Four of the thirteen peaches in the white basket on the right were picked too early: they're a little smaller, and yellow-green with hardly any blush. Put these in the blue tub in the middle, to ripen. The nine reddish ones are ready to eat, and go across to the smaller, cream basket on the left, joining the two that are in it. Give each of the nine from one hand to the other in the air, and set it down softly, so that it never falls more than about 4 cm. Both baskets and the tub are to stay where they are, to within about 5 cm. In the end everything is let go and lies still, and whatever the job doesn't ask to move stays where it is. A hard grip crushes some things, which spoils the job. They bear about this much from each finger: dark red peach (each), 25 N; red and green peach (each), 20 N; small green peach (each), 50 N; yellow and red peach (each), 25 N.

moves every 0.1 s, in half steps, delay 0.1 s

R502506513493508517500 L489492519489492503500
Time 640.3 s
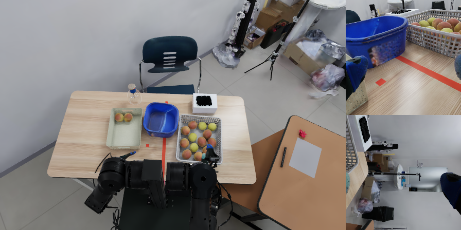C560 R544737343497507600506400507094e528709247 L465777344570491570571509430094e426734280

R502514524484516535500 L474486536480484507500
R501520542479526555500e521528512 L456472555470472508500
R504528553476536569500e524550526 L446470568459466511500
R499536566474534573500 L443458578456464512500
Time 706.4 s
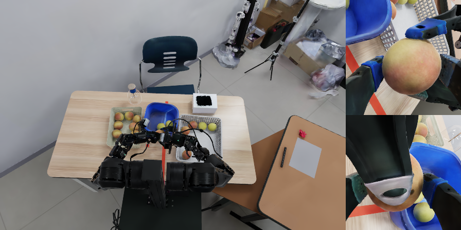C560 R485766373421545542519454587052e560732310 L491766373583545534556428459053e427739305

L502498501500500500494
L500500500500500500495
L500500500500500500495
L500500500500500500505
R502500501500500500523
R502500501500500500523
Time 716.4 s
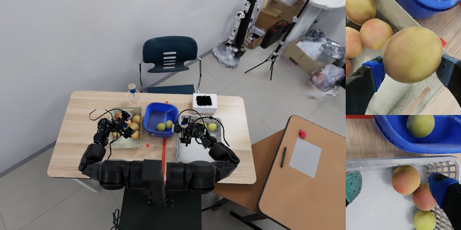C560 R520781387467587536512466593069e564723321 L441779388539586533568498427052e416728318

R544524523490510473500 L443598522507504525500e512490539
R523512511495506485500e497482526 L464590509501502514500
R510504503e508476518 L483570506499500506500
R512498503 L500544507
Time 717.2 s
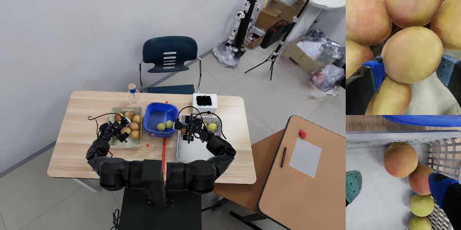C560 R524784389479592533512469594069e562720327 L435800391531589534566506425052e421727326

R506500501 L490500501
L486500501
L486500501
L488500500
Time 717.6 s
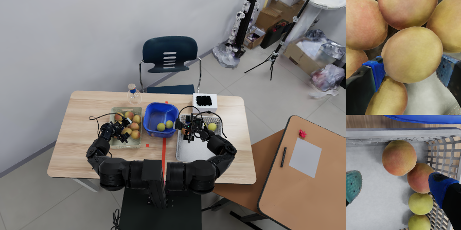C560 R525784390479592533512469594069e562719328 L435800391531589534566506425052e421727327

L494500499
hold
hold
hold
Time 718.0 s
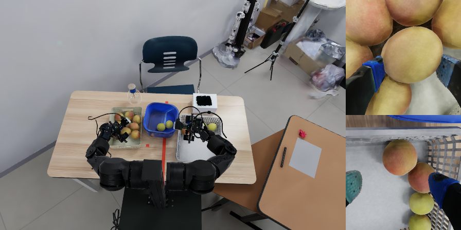C560 R525784389479592533512469594069e562719328 L433800391530589535566507425052e421727327

hold
R498522511497502501500 L503500499500500500514
R494546522 L502496501500500500510
R492572525 L503472499500500500505
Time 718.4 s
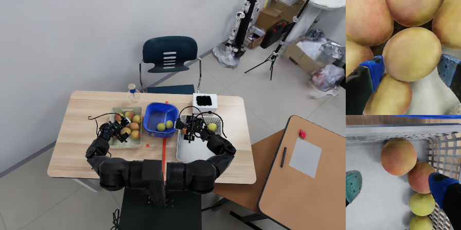C560 R525788392479592532514470594069e559720330 L434800392530589535566508425063e420726326

R494582526498500499500 L504450498
R503566518 L503412495505488496518
R502542513 L500386488506478494518e434456450
R500518507499500497494 L496388484515452486510e433454433
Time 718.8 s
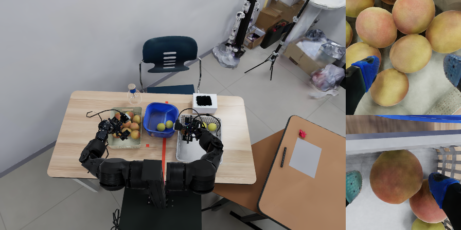C560 R525801396479592532514471595069e549723335 L436782392530586541574507433079e413723319

R497506501499500497494 L487402479521430480500
R495500501500498500489 L493428468519428476500
R493500500500498500489 L498444468519430476500
R494502499500498500489e494510494 L503462474516446481500
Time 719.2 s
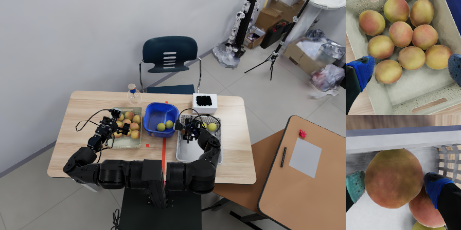C560 R525802396480593532514471595056e547724335 L432764391511573567599500483080e405718308

R492502498500498500489e494510494 L508474479511462485500
R490478494499500502492 L507490488503480490500
R495460485500500500493 L510500494
R498424480502498501494 L509506496
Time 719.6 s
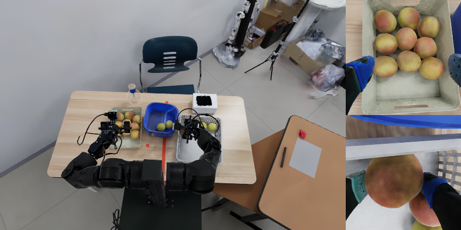C560 R524798394480593531513472595051e551723333 L432760388503569572600496500080e405718304

R498402476503498502494 L506504497
R485390478508496509504 L505504499
R477392475511494513500 L503502499e507514495
R473422482514492520500e547466479 Le508514493
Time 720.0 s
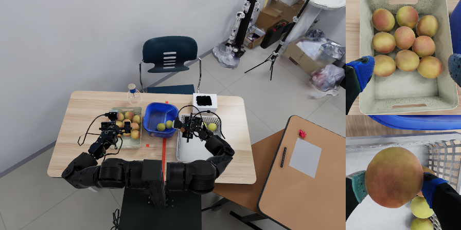C560 R521779388475591532514471595051e562720327 L433760389503569572600495501080e405719304

R471450490516492523500e537468484
R491476499511494509500
R499482509508498502500
R505488512507500500500
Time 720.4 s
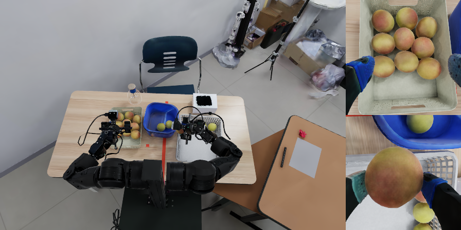C560 R517774385465587534513469594051e567717324 L433760388504569572600494501080e406720303

R505490512
R507490511
R507490511
R505494507
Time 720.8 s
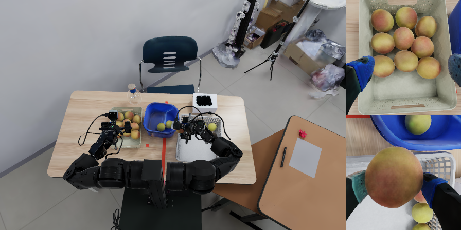C560 R517773386464586536514467593051e567717324 L433761388504569572600494500080e406720303

R502496504
R501496503
hold
hold
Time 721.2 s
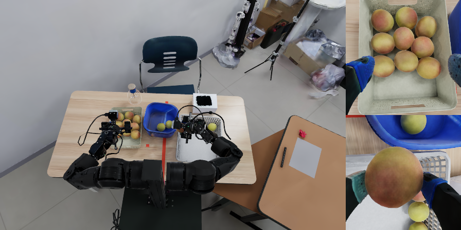C560 R517773386465586537514466593051e567717324 L433761388504569572600494500080e406720303

hold
R487500495504498509500 L528498488497510489494
R474498489507494520500 L553498477495520476494
R452498479513488533500 L585498461491530460500
R441494475519488543500 L604500449487536451500
R426494464519484551500 L616496445486542445500
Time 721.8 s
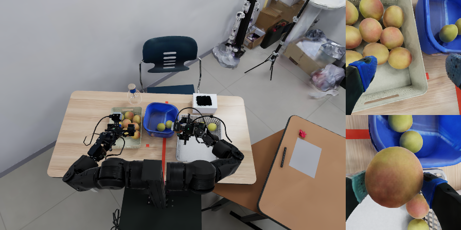C560 R508771384444571542515459590051e568718320 L450760381537568563593468480075e407722301

R419492460521484552500 L618496444485542443500
R418488462515488539500 L620504452483538446500e548558500
R415482460509490528500 L625510457484536449500e567572509
R428472469505494519508 L620516489491524460500
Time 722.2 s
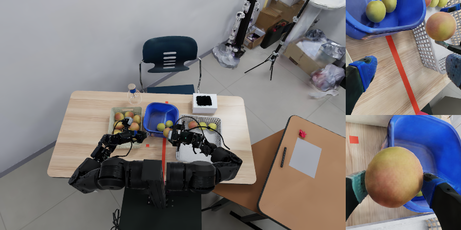C560 R494769376424548543519454586051e567722316 L474760370576552539565435461075e413728301

R445474479502498508500 L605526515495512476500
R471486490 L578522520499506490494
R484492495 L553512520500502496494e554530518
R494498499 L525502517501500498489e535520507
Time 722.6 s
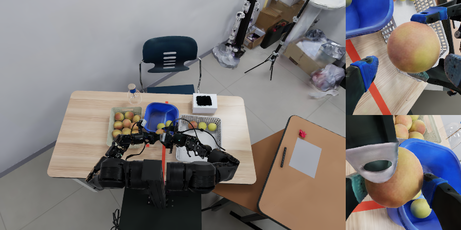C560 R487766374422545543519452586052e565724316 L490766372583546533556428459069e423737305

R496500500 L511496509502498497489
R494500499 L501496505503498499489
R494500499 L500498504500498500489
R496498500 L501498503500500500490
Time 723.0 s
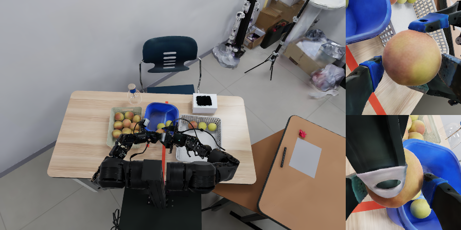C560 R487766374422545543520452586052e565724316 L491766372583545533556428459054e427739306

L501498503500500500493
L499498502500500500494
L499498502500500500495
R498500499499498502523 L499498502500500500495
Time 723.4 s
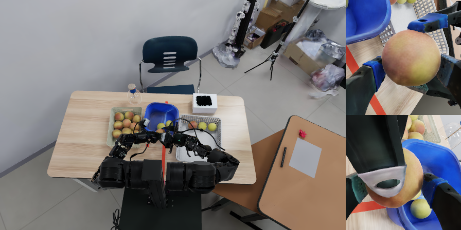C560 R487766374422545543520453586052e565724316 L491765372583545533556428459052e427739306

R501500498499498502523 L499500502500500500505
R524504498498500499513 L476500502
R549506499 L451500504
R583520520490518490500 L412512509495494516500e477488489
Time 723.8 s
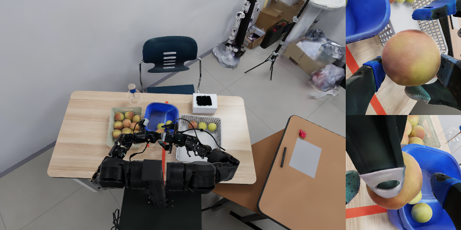C560 R489764373420543542520453586073e566723316 L488765373584544532554427459051e425738305

R599530541483536485500 L384526509491492532500e471484490
R607544555477548480495 L372532509488490541500
R607550562474556478495 L368534511485490547500
R606548569474558478495 L365534514485490549500
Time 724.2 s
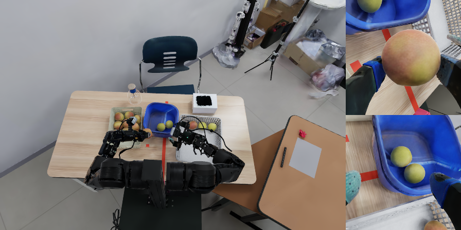C560 R508772383441558556543464583069e568722314 L465771374568567531574440468051e419734306

R601546568473558479500e476520514 L364528518487490550500
R594540569474556480500e468524523 L370538517485490549500
R592538565475554483500 L375550515486490548500
R574532548480542486500 L427580506490492533500
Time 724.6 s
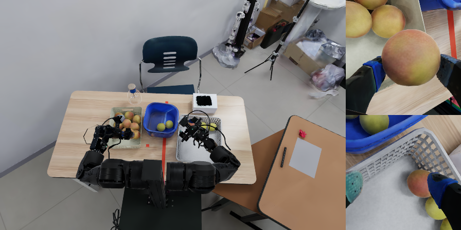C560 R527781396473576559569472567067e564725318 L439780378539588528592466479051e415730309

R560520540486532487500 L471598502493496519500
R535512520492518493500 L510590494495500504500
R517504507498506496500 L524568495
R509502501 L519542499
